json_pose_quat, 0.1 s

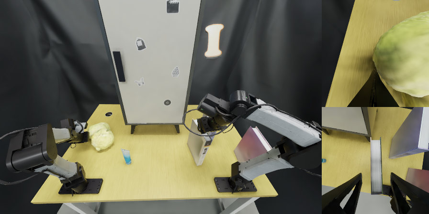R 156 -229 277, 48 8 -87, 20 -98 2, 64. L 287 499 37, 59 6 -80, 11 -99 1, 0. Camera -250 -5 723, 79 -1 -61, -1 -100 0
{"right": {"position": [0.156, -0.229, 0.277], "rotation": [0.018, -0.963, -0.099, -0.251], "gripper": 0.064}, "left": {"position": [0.287, 0.499, 0.037], "rotation": [0.013, -0.948, -0.056, -0.315], "gripper": 0.000}}

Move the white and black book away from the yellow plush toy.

{"right": {"gripper": 0.063}, "left": {"position": [0.330, 0.485, 0.042], "rotation": [0.005, -0.948, -0.017, -0.317]}}
